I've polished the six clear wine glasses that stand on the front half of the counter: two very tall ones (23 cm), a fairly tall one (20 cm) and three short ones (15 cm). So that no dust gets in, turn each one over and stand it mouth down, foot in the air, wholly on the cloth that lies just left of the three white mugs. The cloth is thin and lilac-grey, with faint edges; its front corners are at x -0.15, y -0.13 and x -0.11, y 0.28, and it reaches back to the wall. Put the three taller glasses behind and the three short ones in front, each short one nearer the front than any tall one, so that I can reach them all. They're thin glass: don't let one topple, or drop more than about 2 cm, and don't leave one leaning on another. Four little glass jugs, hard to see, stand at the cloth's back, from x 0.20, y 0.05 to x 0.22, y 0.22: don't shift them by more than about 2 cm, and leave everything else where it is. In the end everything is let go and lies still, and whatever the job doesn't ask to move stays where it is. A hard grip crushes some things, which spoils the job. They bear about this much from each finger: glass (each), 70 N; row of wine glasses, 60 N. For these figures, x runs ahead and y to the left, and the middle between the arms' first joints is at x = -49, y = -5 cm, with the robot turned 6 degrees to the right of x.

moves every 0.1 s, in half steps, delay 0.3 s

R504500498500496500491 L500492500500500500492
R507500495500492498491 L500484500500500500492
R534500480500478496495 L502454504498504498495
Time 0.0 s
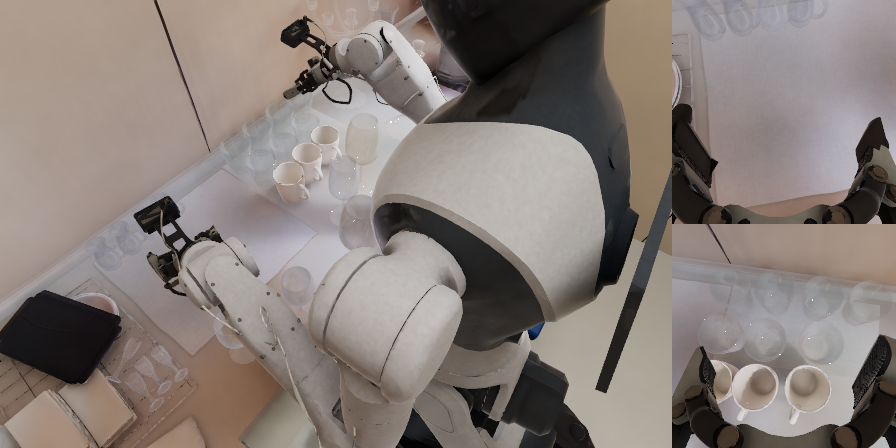C552 R474640468428559538547500588121e578652426 L423664362445559559573500568120e512660278

R558500465497466494500e581480535 L505430507496508496500
R580500462499464492500e605472540 L506412513496510498500
R591502467505464489500 L510412517496510498500
R592504461503464490500 L514412520496510498500e372460471
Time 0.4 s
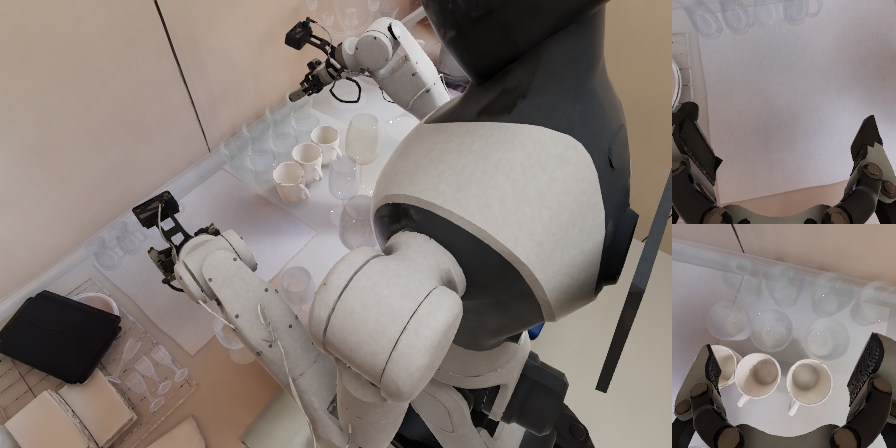C552 R478640463425560526535502594113e583651427 L424659363448562559574499567113e507660280

R594504459501464490500e605460516 L519414524494510499500e315410401
R592504461503462490500e609446517 L516420516488512501500
R595508465507462487500 L514424514488514501500
R585508468503468490500 L510428513490512501500e389376467
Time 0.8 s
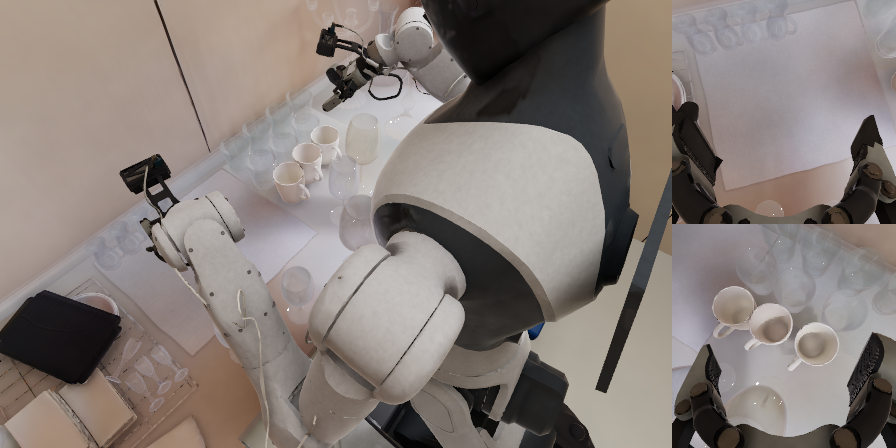C552 R495640453424564504506502600113e601647431 L428642367455565561578496562113e488654280

R577506471503472492500e573460491 L505434509490510501500e415384480
R548504482502486496500e564454498 L498458504494506503500
R525508493502496496500 L496478502
R510506497 Le491478491
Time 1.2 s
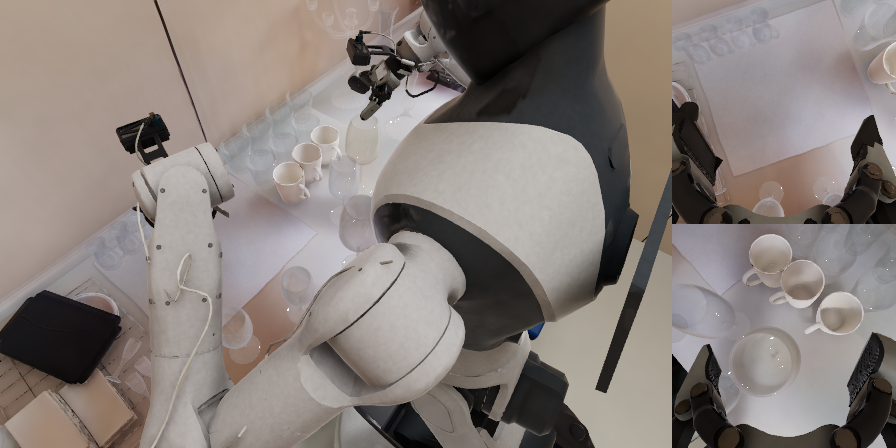C552 R513640445429569485479500598113e618639432 L432628370462570560584499555113e460632268

Re508488503 Le491478489
Re508490503
hold
hold
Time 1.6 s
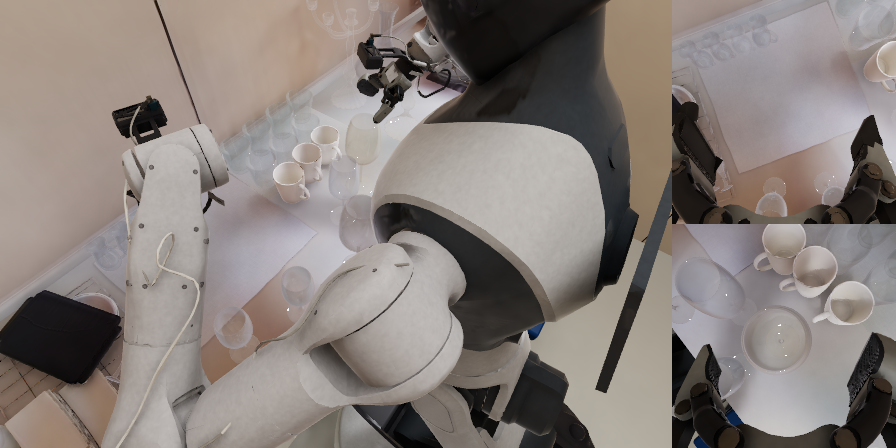C552 R518641443431570482475500597113e625634432 L432624371462571560585500553113e455623267

hold
R497502492
R492504485
R490516481e521472506
R490524481e527466505
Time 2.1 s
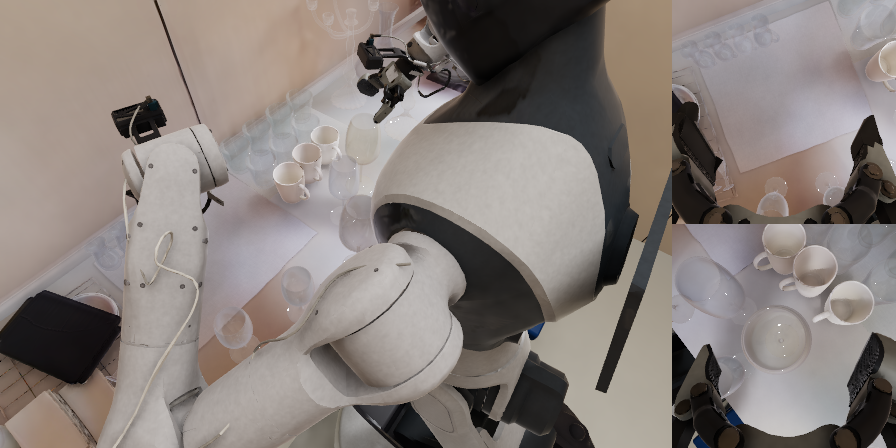C552 R518641443431570482475500597113e626633432 L432624370462571560585501553113e455622266

R501550488
R501560494
R501560494e514508480
R502556496e512506482
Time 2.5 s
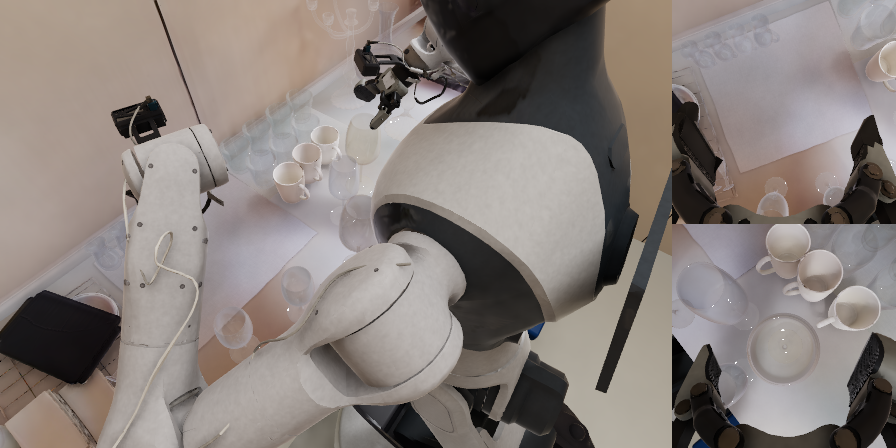C552 R516644440431570483475499597113e629630432 L432624370462571560585501553113e454622266

R504544498
R502528498
R500512498
R500504498
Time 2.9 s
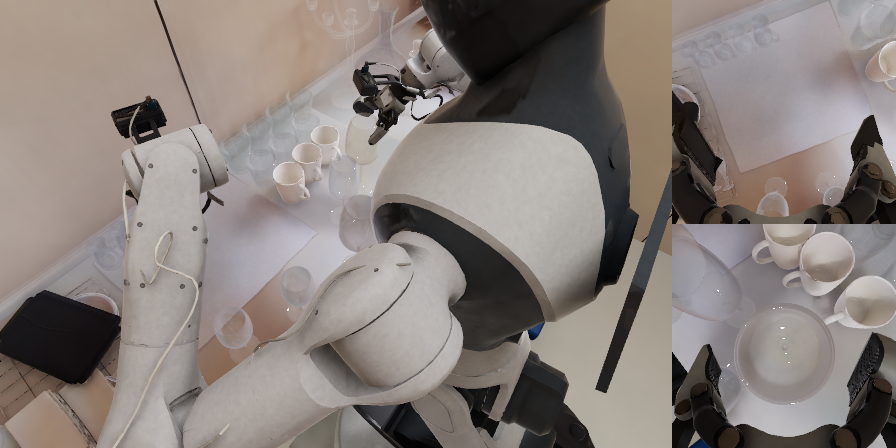C552 R516655440431570483475499597113e631632429 L432624370462571560585501553113e454622266

hold
hold
R500500500500500500460
R500500500500500500460
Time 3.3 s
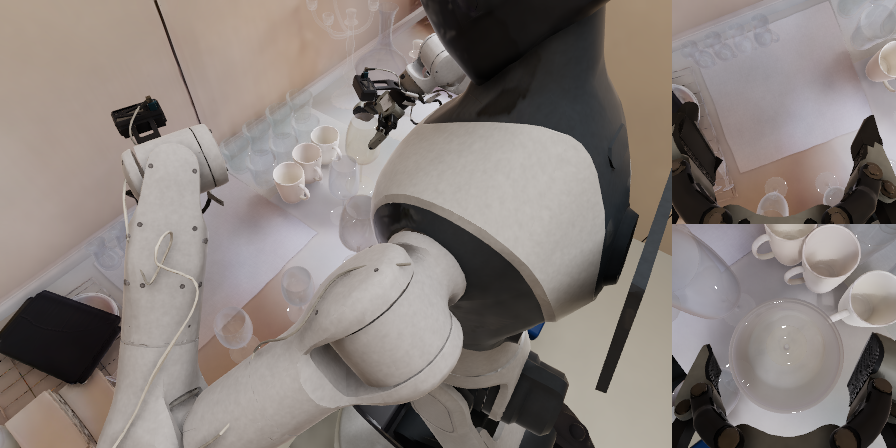C552 R516657439431570482475500597113e631633428 L432624370462571560585501553113e454622266

R500500500500500500461 Le492472485
R500500500500500500480 Le489462479
R500494500500500500482 L498500496
R500488500500500500482
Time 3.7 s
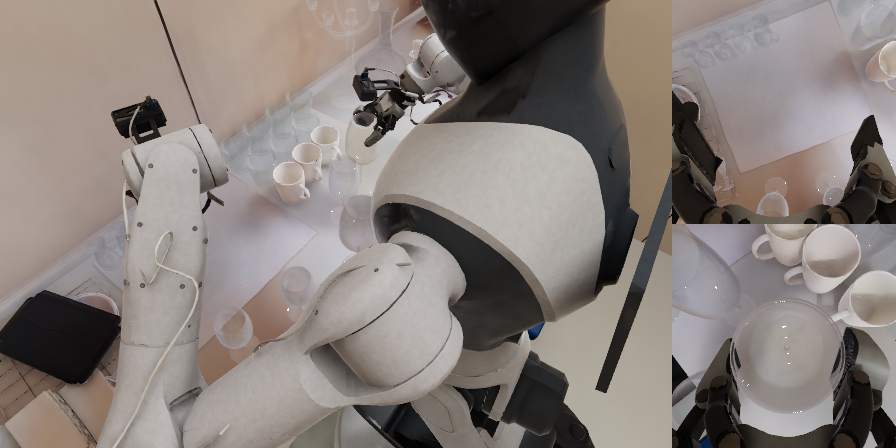C552 R516657439431570482475500597081e631633428 L432624371462571560585500553113e454622266

R496456502500500500482 L502500502502500496500e494468483
R493426505 L502498502503500492500e493460477
R482396514 L498494500508498485500
R476382517504502502490e484402570 L505492507515498476500
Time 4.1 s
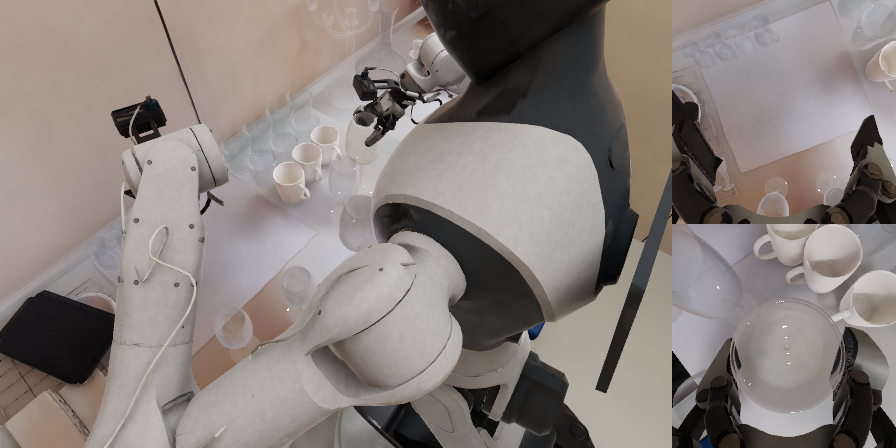C552 R516656439432571481475501597081e631631429 L432624371463571560585500553113e453618264

R465376526504510500490e486362572 L505490509521496469500
R459380529502518498490 L508488513524494463500e510504483
R451386530490526497490 L506488513526490461500e512508484
R439376525475534497490e375530551 L501486512526486463500
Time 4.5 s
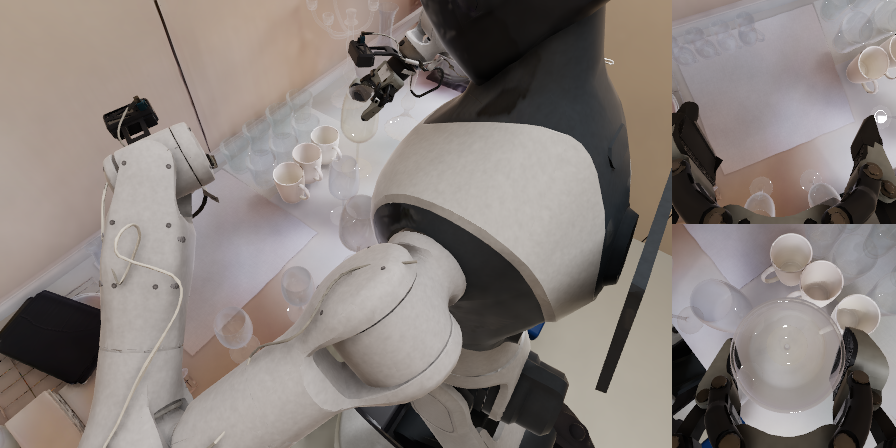C552 R512636440431570481476503597081e627620440 L433623372472570565584485552113e454616261

R412372502456536503490e349536552 L506486513528484461500
R393376480442536507490e350514544 L510486515528486461500
R394422456443532511490 L508486517528486463500
R407472446447530510490 L508486517530486464500
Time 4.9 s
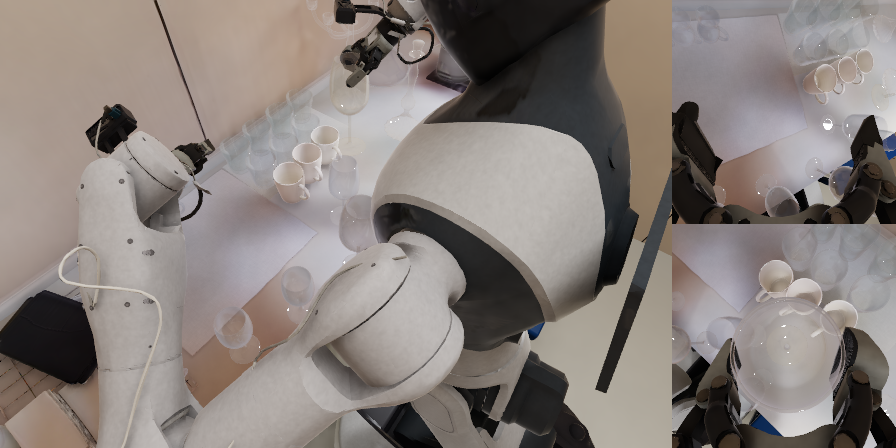C552 R503619446431571487497516599081e616611449 L435620375485563576572454552113e457621260

R422512435445530512490 L510486517532486464500
R434532431445530514490e479576472 L510486517532486464500
R459536442446530518490e497592456 L510486519532486464500
R475530459446530520490 L510484519532488464500
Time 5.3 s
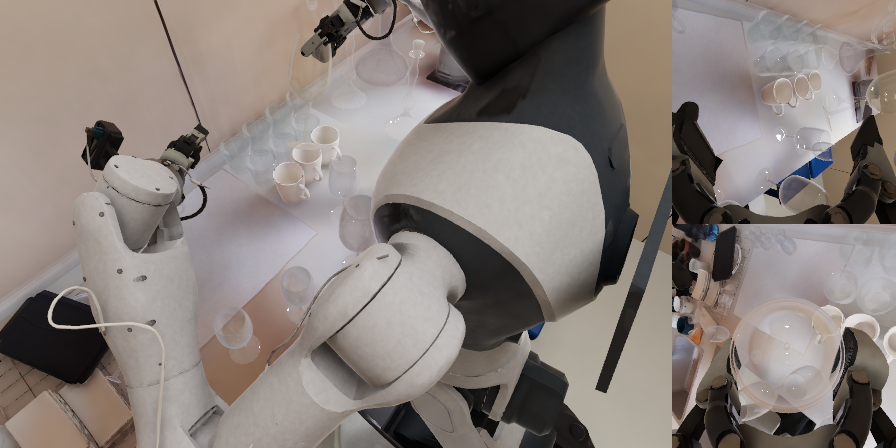C552 R485605439423561480517550585081e595615453 L436617377491550586555430546113e463631262

R489518477448530524490 L512484519532488466500
R498508486449530528490 L512484519534488468500
R503502494449526530490 L514486518533492470500
R503502492449520532490 L512486517533494470500
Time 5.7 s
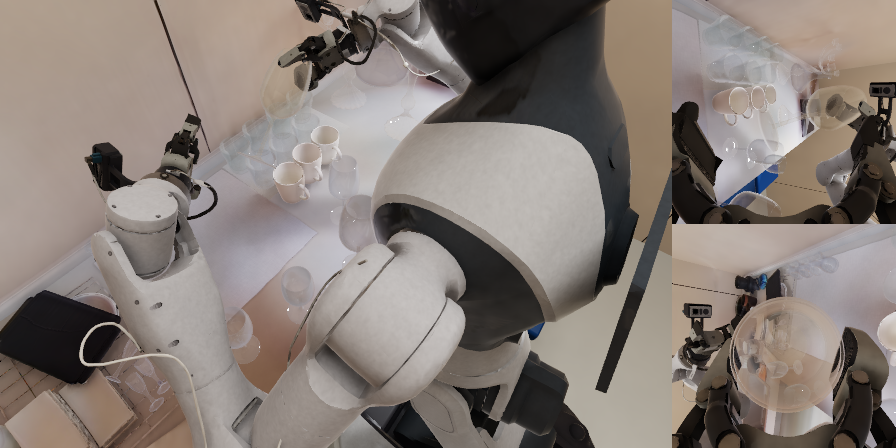C552 R474610430409538481525584549081e593636442 L437614381492528596528409529113e476646269

R501500494457512529490 L508488513525496477500
R501500494465504524490e511538426 L507492511518500482500
R500500500478502517490e514516464 L505492507511500489500
R500504502489502507490 L503496506505500493500
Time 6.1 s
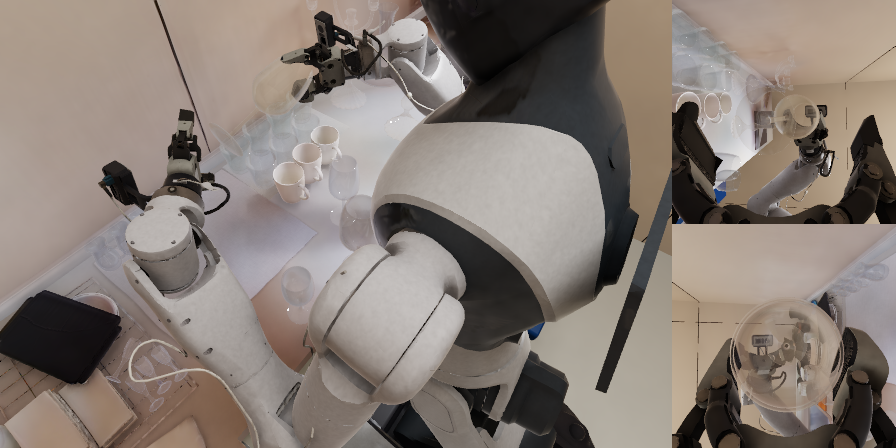C552 R474610429401512489510598515080e593655422 L439611384489507599508401508113e490656277

L503494506
L505494505
L505494505
L505494505
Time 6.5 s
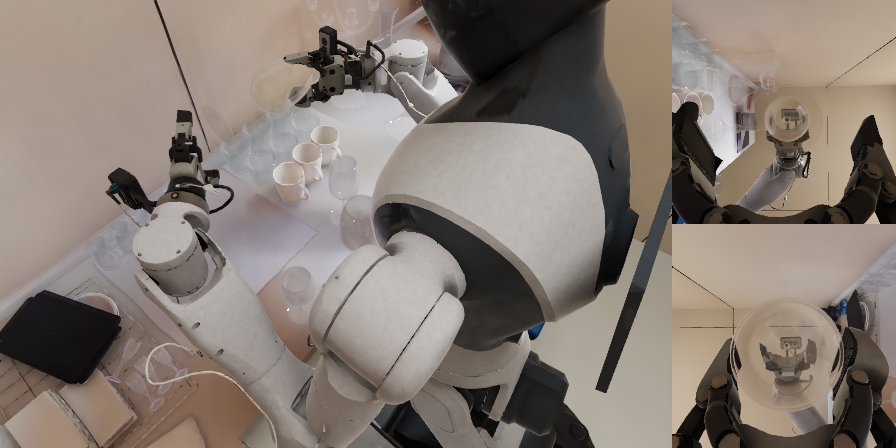C552 R474610429401501490501600500080e594660413 L439611384489501599501400501113e495658280

L505496505
L502498504
hold
hold
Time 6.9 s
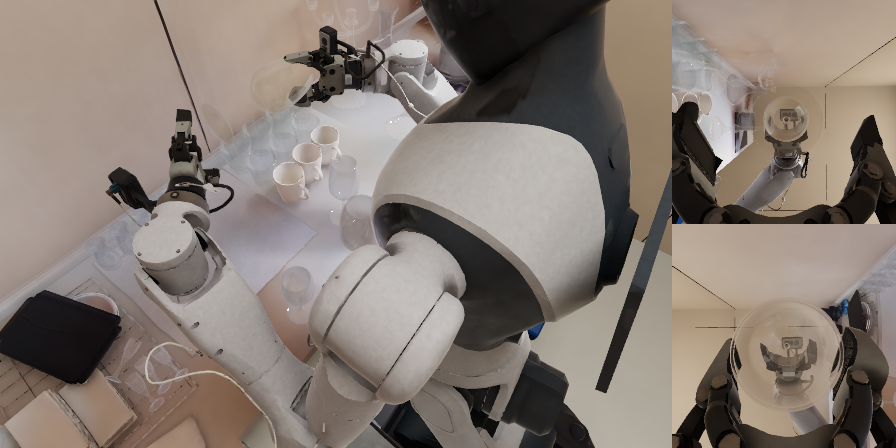C552 R474610429401500490500600500080e594660413 L439611385489501599500400501113e495658280

hold
L510496515
L518494530
L531492543
L538494548
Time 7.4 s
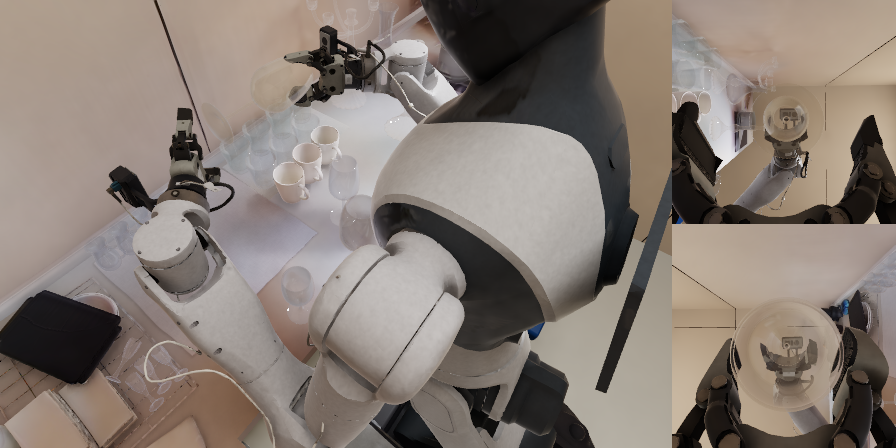C552 R474610429401500490500600500080e594660413 L440610385489501599500400501113e494658280

L533496538
L523498525
L510498513
L505498505
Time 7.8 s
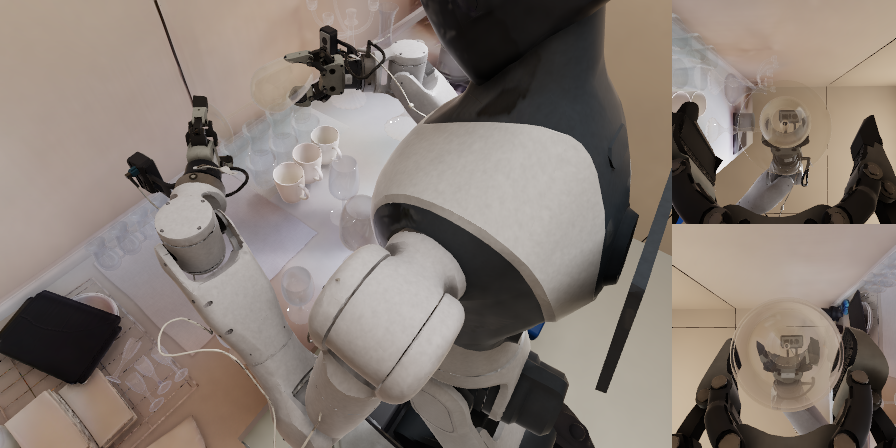C552 R474610429401500490500600500080e594660413 L445610393489501599500400501113e495658285

hold
hold
hold
L500500500500500500460
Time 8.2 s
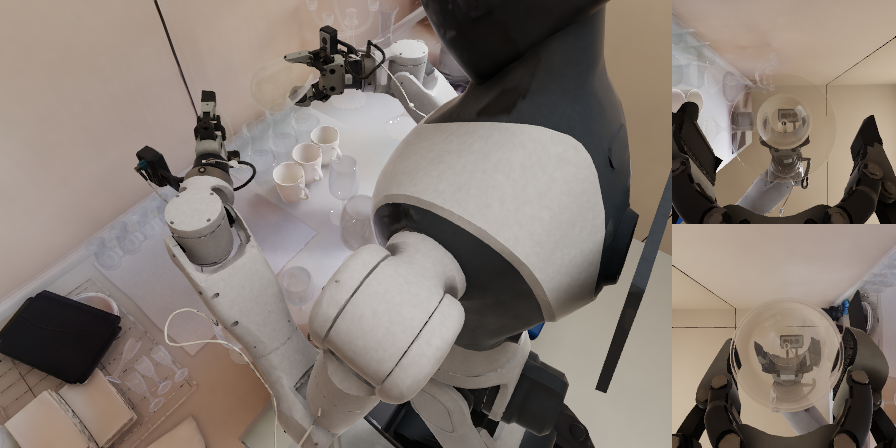C552 R474610429401500490500600500080e594660413 L447610396489501599500400501113e495658286

L500500500500500500460
L500500500500500500461
L500500500500500500475
L500500500500500500475
L500500500500500500475
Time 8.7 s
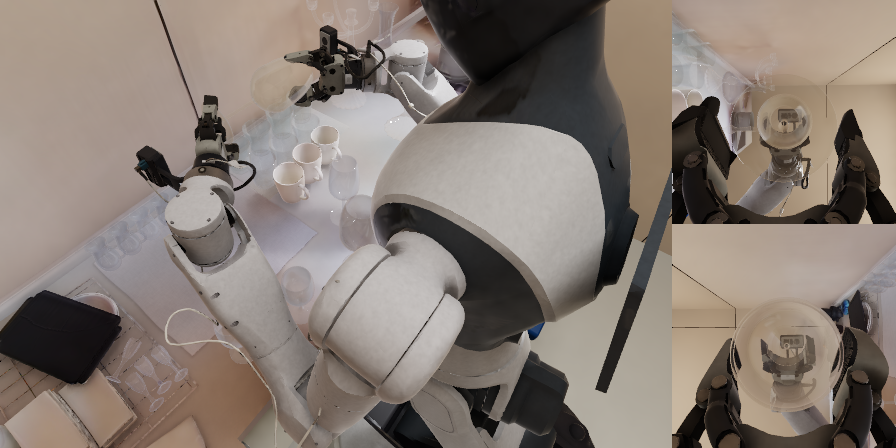C552 R474610429401500490500600500080e594660413 L447610396489501599500400501087e495658286

R500502500500500500528
R502502500500500500528
R502502502502496498521 L498498498
R504502504505494495505 L498498496
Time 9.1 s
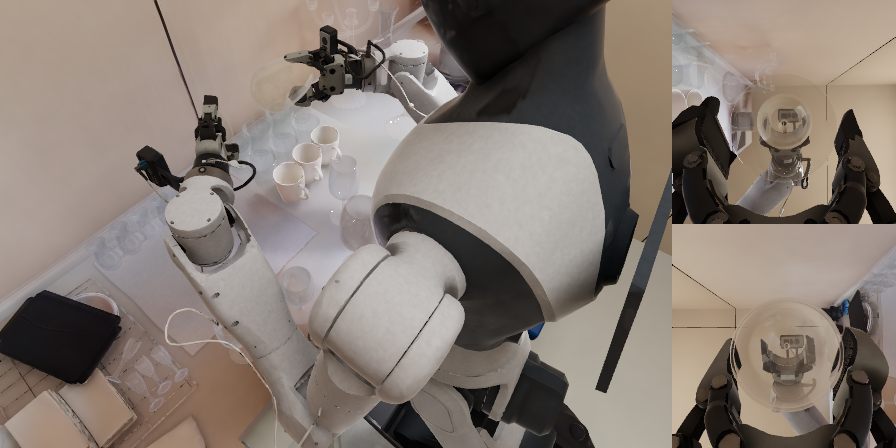C552 R474610429401500490500600500083e594660413 L447610396489501599500400501087e495658286

R517510506517484488500e530464565 L487504489496502504490
R527518505528474481500e545442591 L476508483491500509490
R534534502543466475500 L460520483478502519490
R539544491551458474500 L456528487465506528490
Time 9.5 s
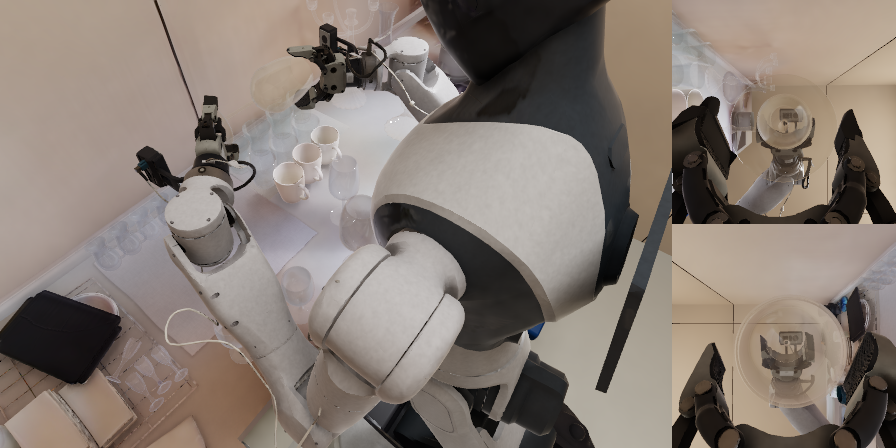C552 R475610428401502485502600503107e596657417 L447610395490502599501400502087e494658286

R541554487556456477500 L451534494458510539490
R540554483556458481500 L456536499457518543490
R540556479557458485500 L454538499457520545490
R540552477557456491500 L449538498457520545490
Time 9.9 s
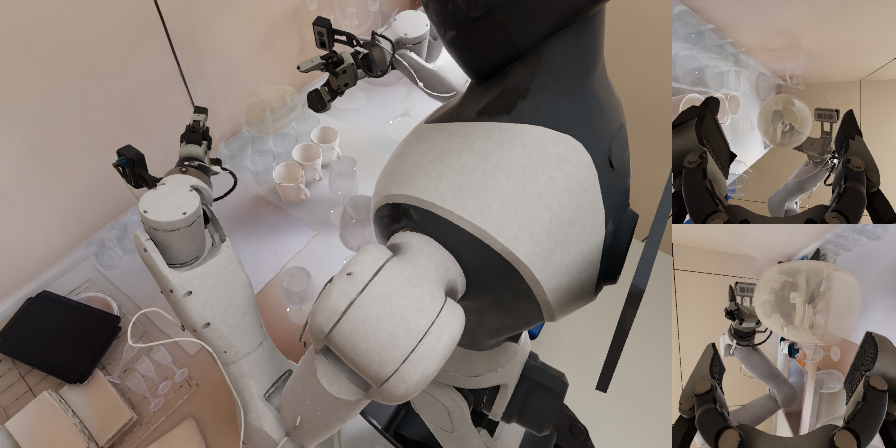C552 R482616425411524462511593535107e604643435 L440615393492519598516403520087e481652280

R540552477558454495500 L449538498459520547490
R539552475558454499500 L449536496459520549490
R539550475557454507500 L451536494462522551490
R541550473554454512500 L451534494466522550490
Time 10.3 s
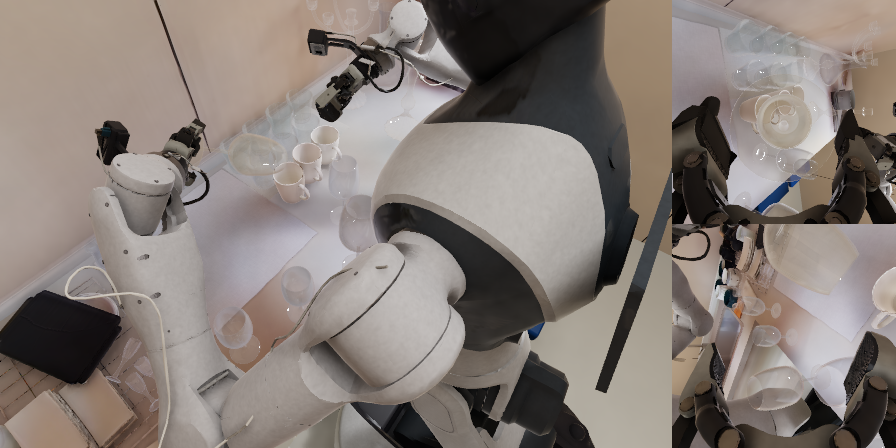C552 R491628419428550451499570572107e607631444 L431624393495546589550424542087e462636275

R541552475552456516500 L457538493468520552490
R539552475550454518500e541466503 L465540494470520554490
R532544482540462517500e536468502 L479538494475518547490
R525536491534470516500 L487534495479516541490
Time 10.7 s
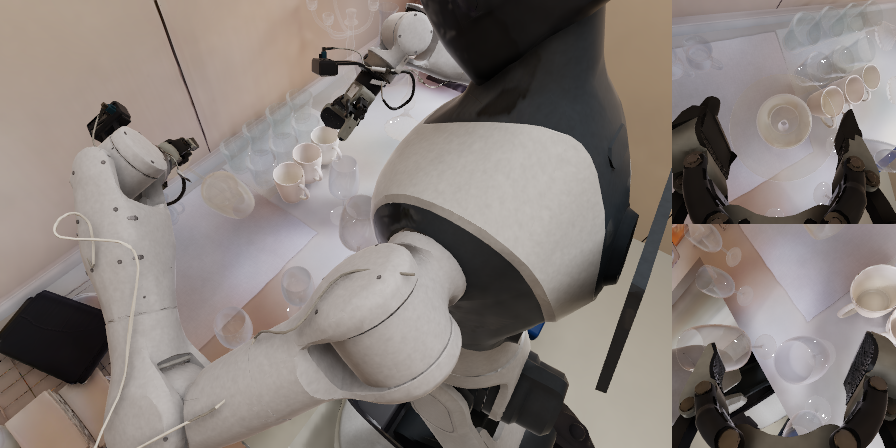C552 R499638414440565453467533588107e609626446 L421632392487565575579461547087e452623276

R514522496519482510500 L496520498487512526490
R506512499508490503500 L500506500495506513490
R500504504
L498498498
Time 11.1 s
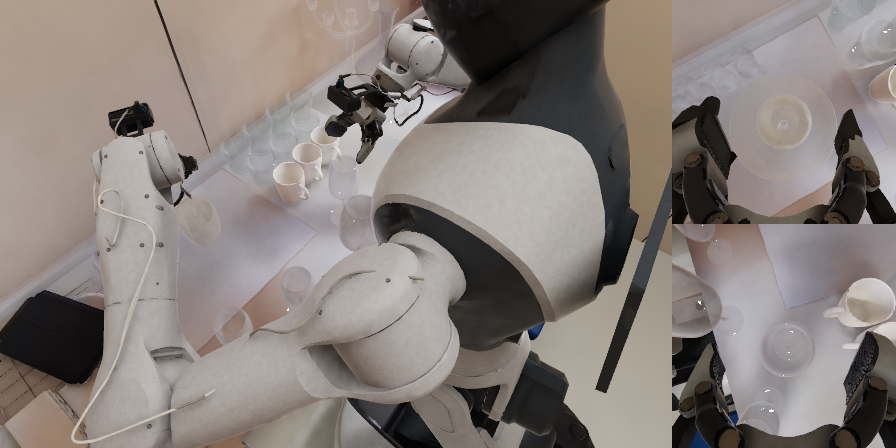C552 R504646410443570457442503581107e615621446 L418640391475571566592496539087e450619276

L498498498
L496498498
hold
hold
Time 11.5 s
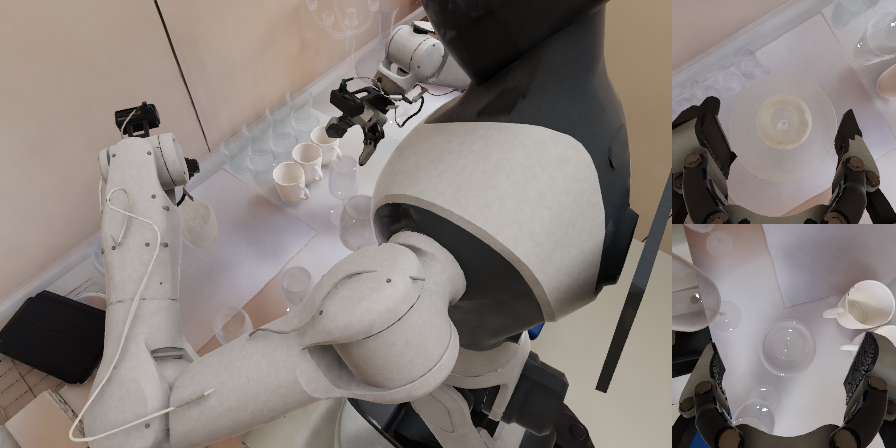C552 R505646410443570457439500579107e616621446 L418640391473571565593500538087e450619276

hold
R500516500 L500506500
R500530500 L500512500
R502552496 L502522498
R500566496 L502530498
R502570496 L502530500
R504564496 L502528500
R504544496 L502520500
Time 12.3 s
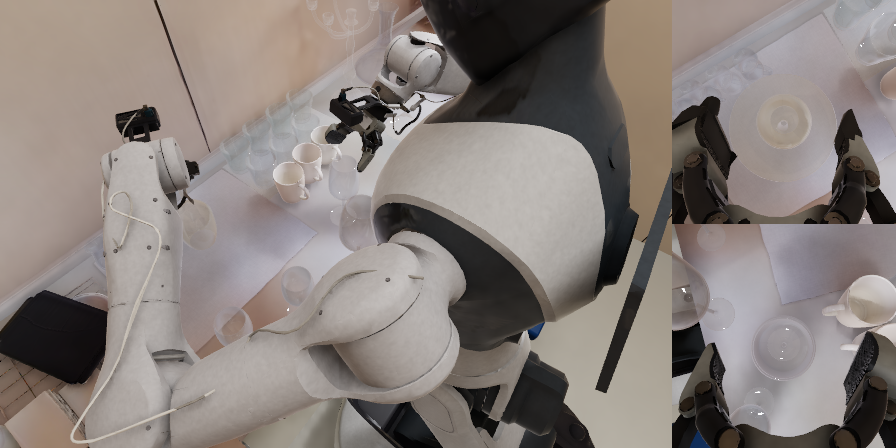C552 R504654411443570458439498580107e617623444 L417642391473570566593501538087e450619275

R504528496 L502514500
R500512498 L500506500
R500506498
hold
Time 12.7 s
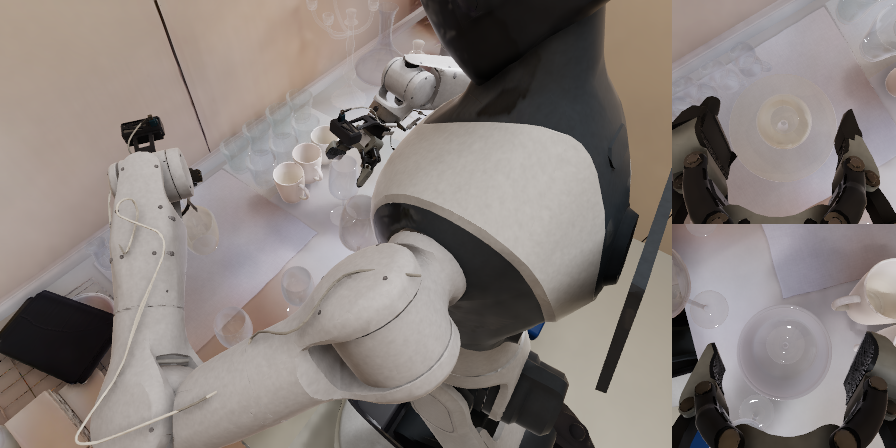C552 R504664411443571458439499580107e618626442 L418647391473570565593501538087e451621275

hold
hold
R502500500500502500460 L502502500500500498521
R502500500500500500460 L502502500500500498521
R500498500500500500460 L502500500500500500517
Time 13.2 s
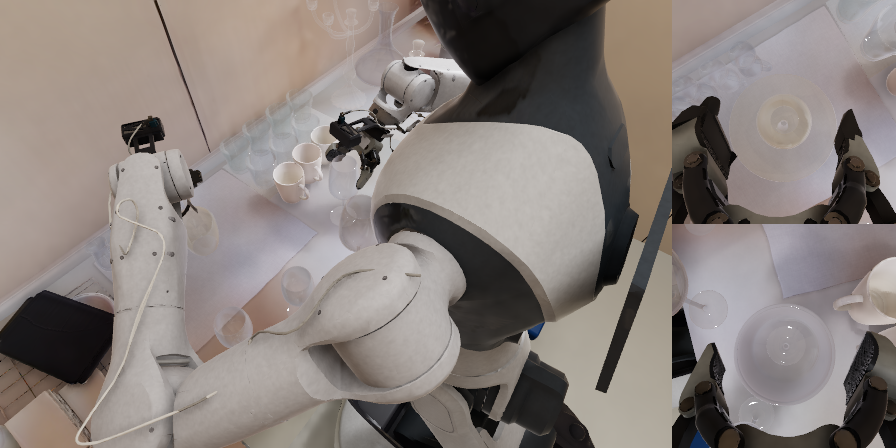C552 R504665410443571457439500580107e618626442 L417647391473571565593501538087e451621275

R500498500500500500476
R500494500498504498482 L500498500
R498492500496506496482 L500494500
R492474501485516490482 L502476498
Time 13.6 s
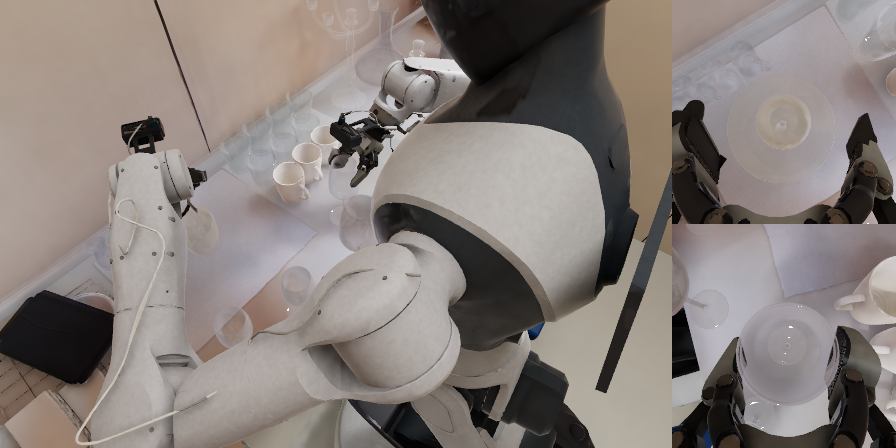C552 R505666410444571457439500580071e618626442 L418647391473571565593500538107e451621275

R486456500474526485490 L502460496502500498500
R466446502462536482490 L505444489508500485500
R448442504453544479490 L506440481511496473500
R434444502450546484490 L507442473519488459500
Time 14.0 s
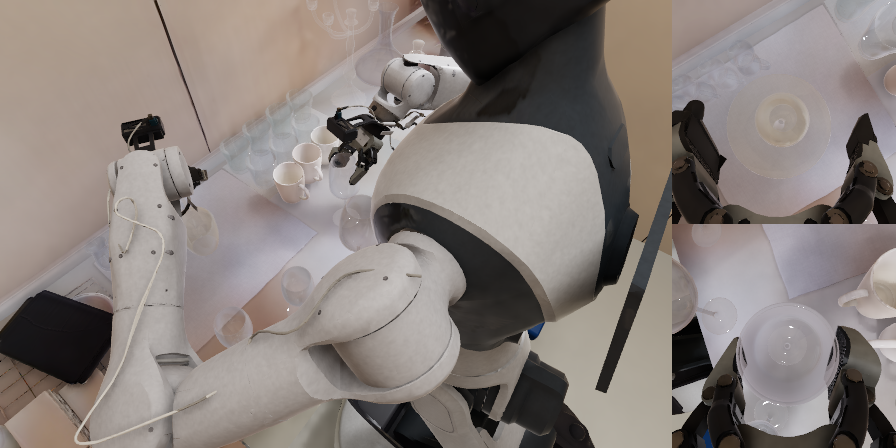C552 R504662410444570456447511584071e616627442 L418645391474571565593500538107e451620274

R427446498448546490490 L512448468526482447500
R425446499445546494490 L513460458528480444500
R426442501443546499490 L515462458530478446500
R429440498444546503490 L519468457532476446500
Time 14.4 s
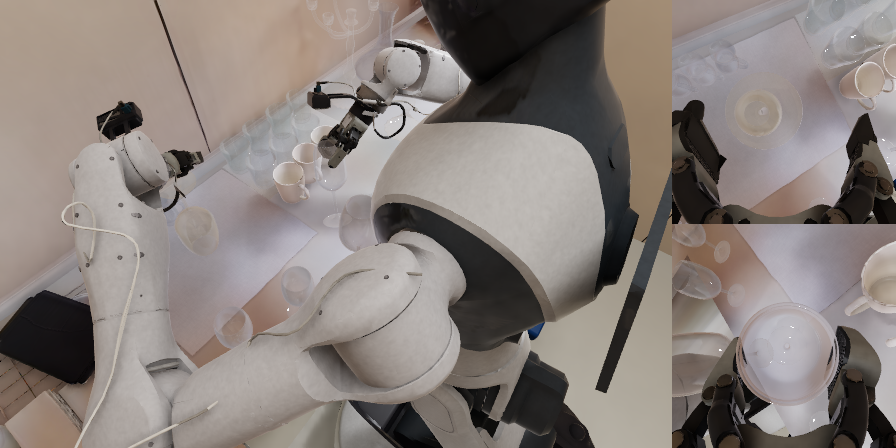C552 R494652410439563452480547586071e608632442 L421633387488568572587472540107e452620271

R433438496444546507490 L523470457534476446500e559556457
R439434495443546513490 L524476461536478447500e571570468
R443430493444546517490 L524474467540478449500
R449430492446544522490 L520480478542476449500
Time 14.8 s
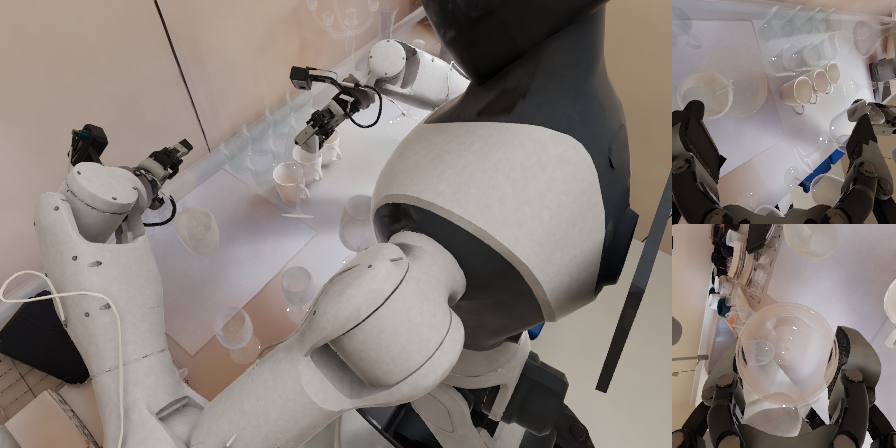C552 R478640411423544455508578562071e600642437 L426625379501551586561431540107e459626262

R450426490447544526490e446578369 L515482488545476450500
R463440490455538525490e453564371 L509492495541480457500
R473450489463530525490 L504496498538482463500
R485472494478518517490 L502498498523486477500
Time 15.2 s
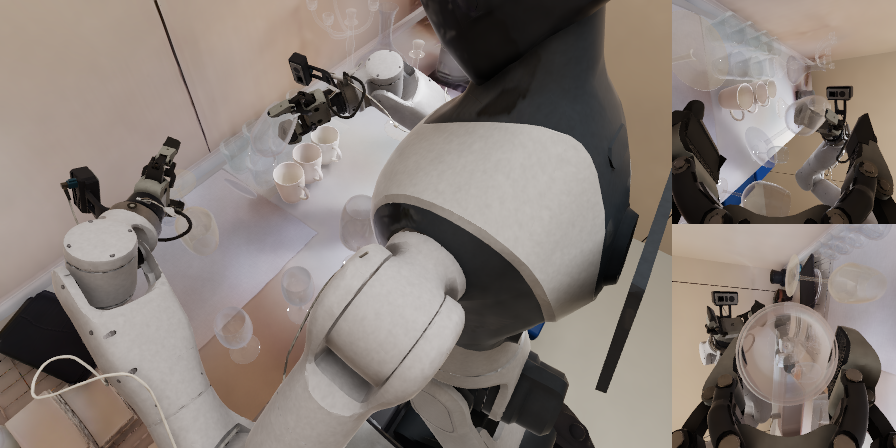C552 R466626412405519474512596524071e593655421 L430619374500523597524406522107e475640259

R495488491489508509490 L502502498511492489500
R500496496496504504490 L500498498506498497500e518512512
R502496496 Le509508509
R502496498
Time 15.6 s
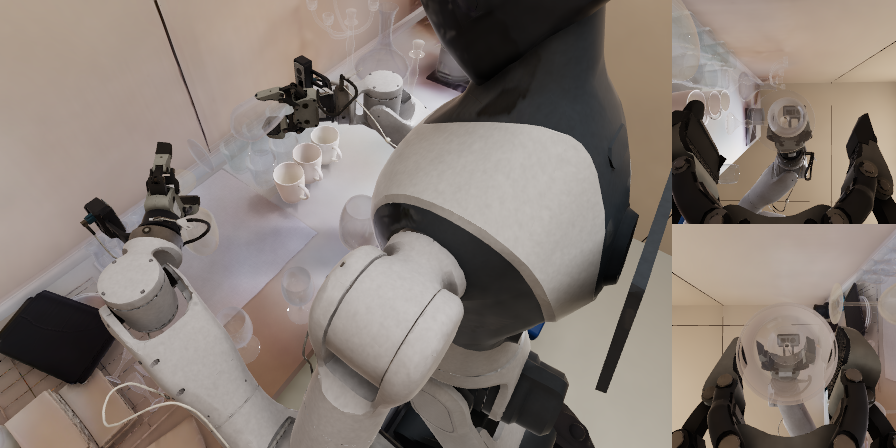C552 R461618412401502490502600502071e586663402 L431619374491502600501400502107e490651263

R500496500
R500496500
hold
hold
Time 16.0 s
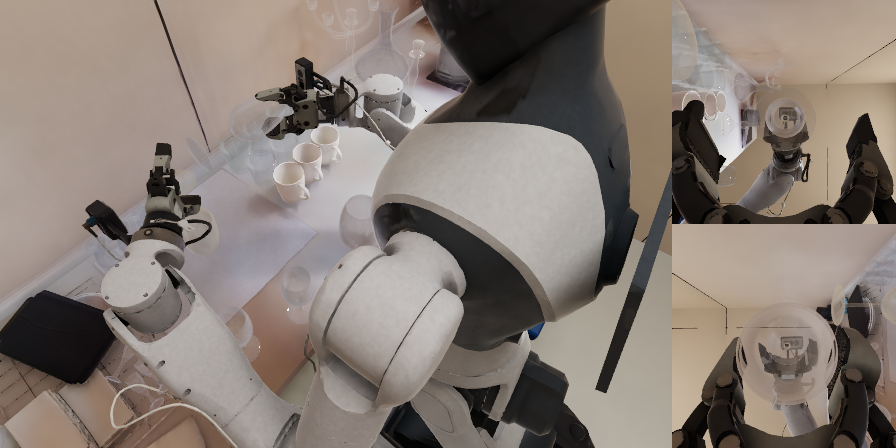C552 R461618411400501491501600501071e587664400 L431619374491500600500400501107e491653265

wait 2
L510498515
L518496532
L532496549
L541496554
L535498542
L526500529
L512502515
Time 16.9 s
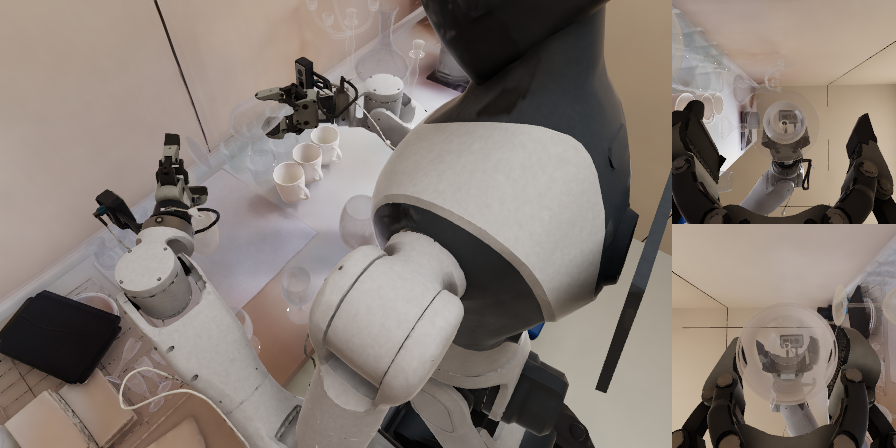C552 R461618411400500491500600501071e587664400 L433618379490500599501400501107e491654268

L507500505
hold
hold
L502500502500500498460
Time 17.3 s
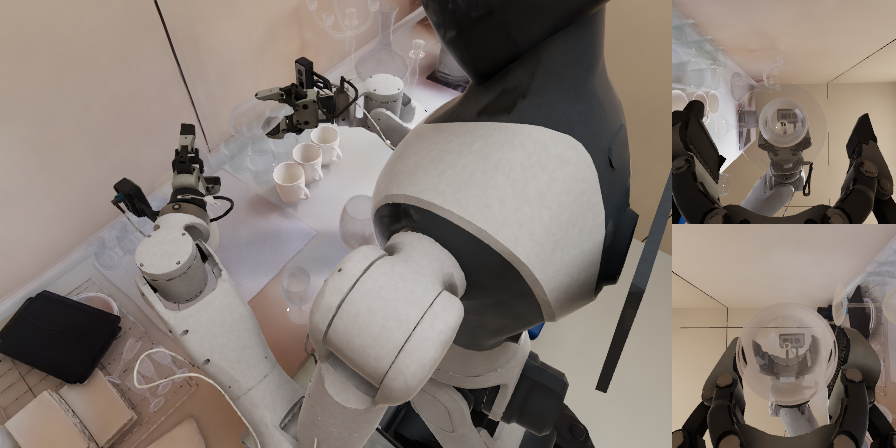C552 R461618411400500491500600501071e587664400 L438618385491500600501400500107e492655271

L502500502500500498460
L502500502500500500460
L500500502500500500475
L500500500500502500475
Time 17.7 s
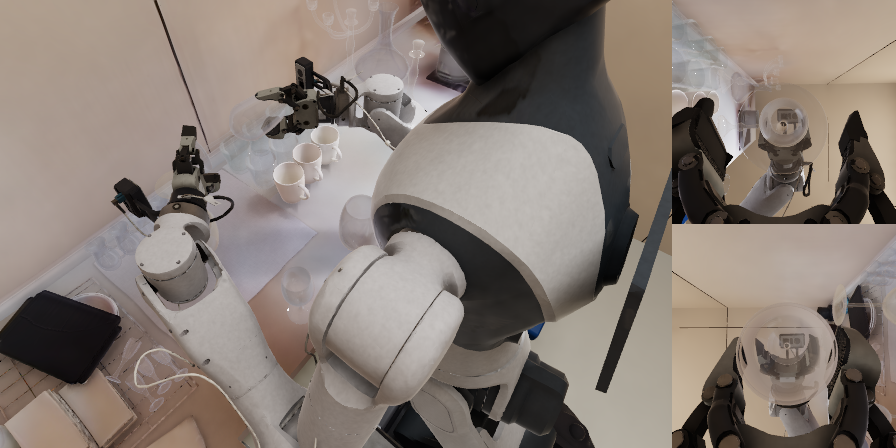C552 R461618411400500491500600501071e587664400 L438618385491501600500400501085e492655271

L502500500500502500475
hold
hold
hold
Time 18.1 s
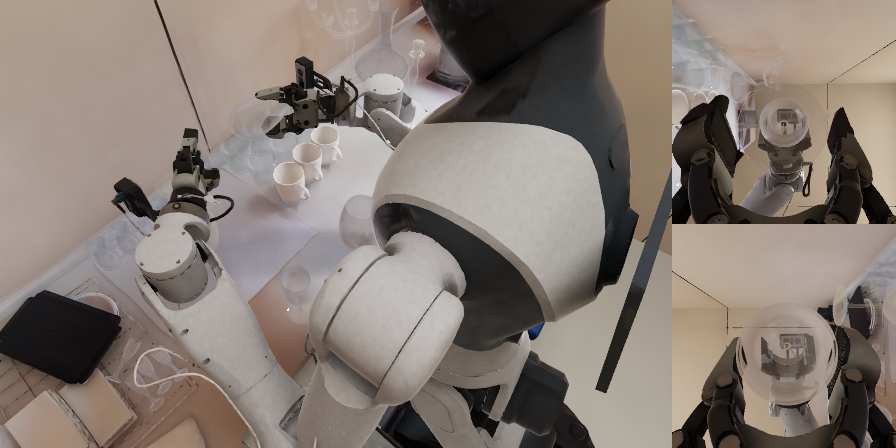C552 R461618412400500491500600501071e587664400 L438618385491500600500400500076e492655271

R500500500500498500540
R502500500500498500540
R502502502500498498534 L498500498
R502502502502498498514 L496500498
R512502503509488493500 L491502489498498500490
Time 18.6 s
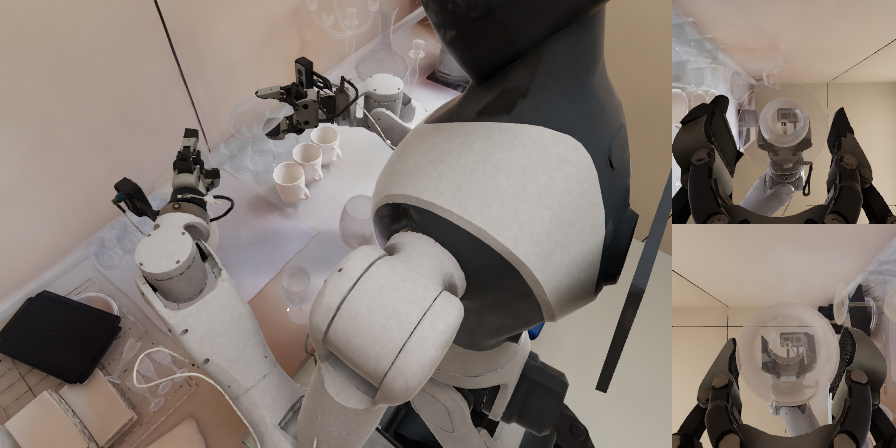C552 R461618411400500490500600501088e587664401 L438618385491500600500400501076e492655271

R522504501515478488500 L484502480496498502490
R534506500524468485500 L473506463489500509490
R545512489532458482500 L466512452484502514490
R552516480540452483500 L459518442475504523490
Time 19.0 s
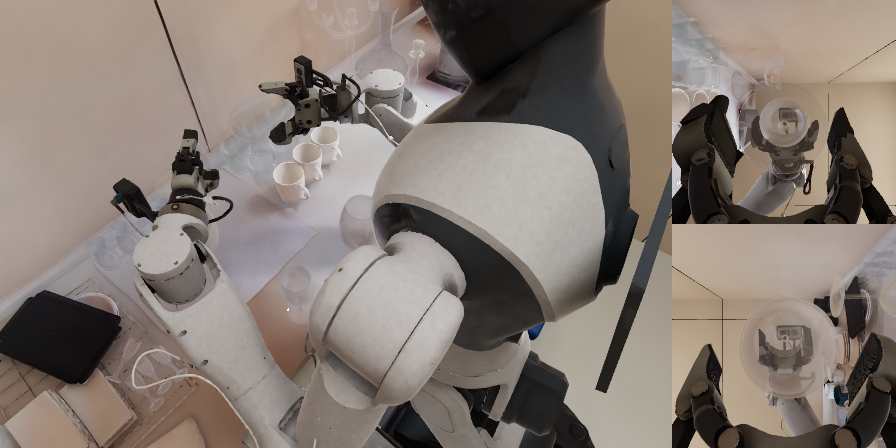C552 R463618410401503484503600504112e588662406 L438618384491501600501400501076e491654270

R555518471543448487500 L459522438467508530490
R554520463545448491500 L455524439466510534490
R552522464547448492500 L453524439466512534490
R554520459546448497500 L453528441464514536490
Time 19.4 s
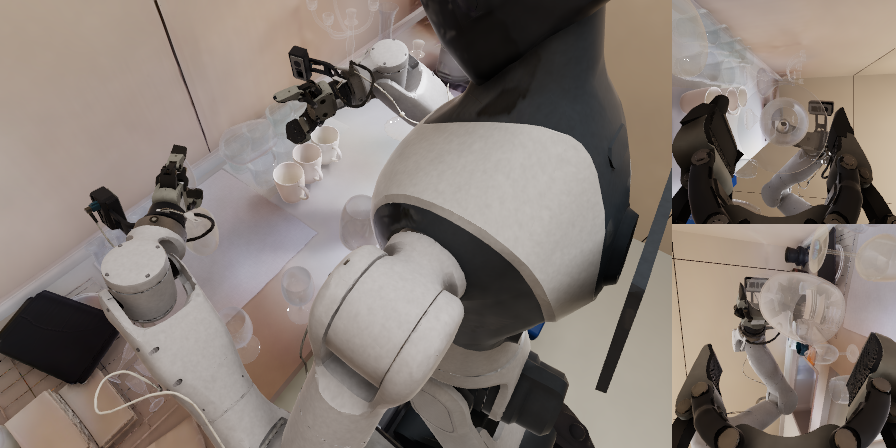C552 R473620405413520455508595529112e592653425 L432621375495515599514402515076e485648261

R554518459545448503500 L451526443466514538490
R553520455543446509500 L448530452468512538490e465450480
R553520455544446511500 L447534458468512536490e469456490
R553520455542446515500e488452534 L447534474470514538490
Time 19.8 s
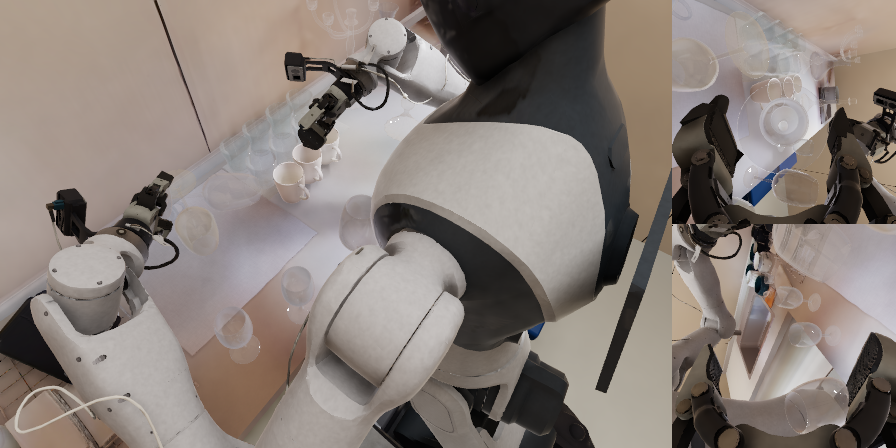C552 R484625395436541435492581559112e591640440 L424627362498538593541416535076e474635251

R553518454539446520500e492450531 L442532485470514540490
R556524459539448522500 L446532504472514539490
R558524459535446526500 L446530520475514541490
R555522457530446531500 L454528536475516541490
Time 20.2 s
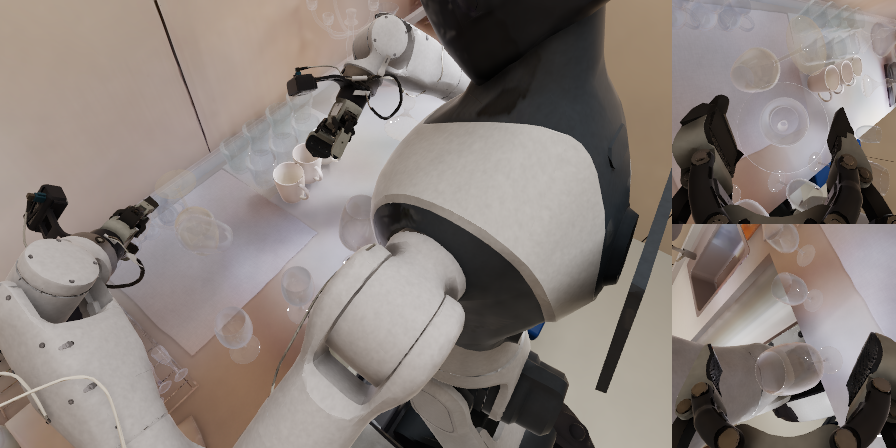C552 R496630385458556429458557570112e588633445 L414634355494557582566441546076e467625249

R553522457528446533500e506472515 L457524543477516541490
R548522462524448531500e512466519 L467522544482516538490
R541522475522452532500 L472524539484514536490
R526516485513464525500 L485522528489510525490
